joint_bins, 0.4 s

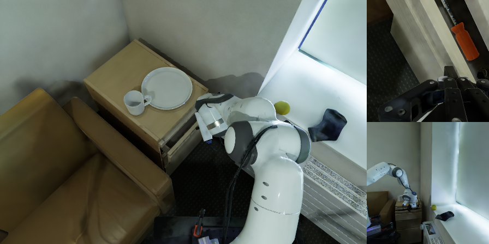R joints -7 55 15 -104 55 161 13, 618 125 135, 16 49 -86, 89 31 34, 0. Camera 52 188 1330, 45 1 -89, 2 -100 0

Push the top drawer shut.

133 131 126 135 126 126 134 1
